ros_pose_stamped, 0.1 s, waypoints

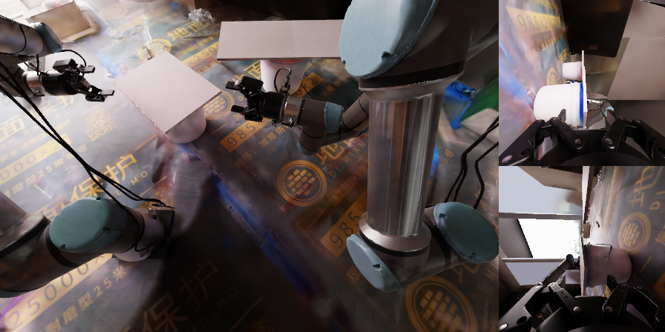R 380 114 201, 30 95 -5, -2 -5 -100, 88. L 450 527 197, 5 -100 0, 0 0 100, 87. Camera -64 32 651, 43 3 -90, 2 -100 -2
right_pose: {position: {x: 0.3800, y: 0.1144, z: 0.2007}, orientation: {x: -0.718, y: 0.110, z: -0.104, w: 0.680}}
right_gripper: {position: 0.0876}
left_pose: {position: {x: 0.4495, y: 0.5273, z: 0.1970}, orientation: {x: 0.708, y: 0.016, z: 0.018, w: 0.706}}
left_gripper: {position: 0.0874}

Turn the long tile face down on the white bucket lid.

finished: true
